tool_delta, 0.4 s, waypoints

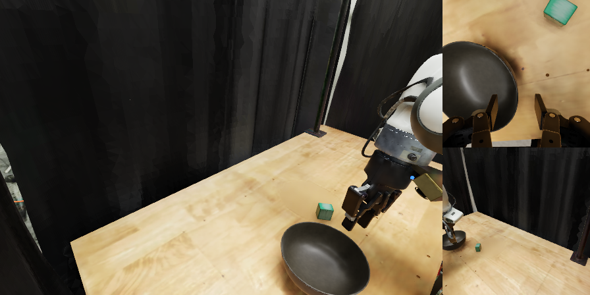R 299 376 357, -22 97 -8, 90 23 36, 49. Camera 481, 1 48 88, 100 -2 0

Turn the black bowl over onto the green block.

R492500504503497492499
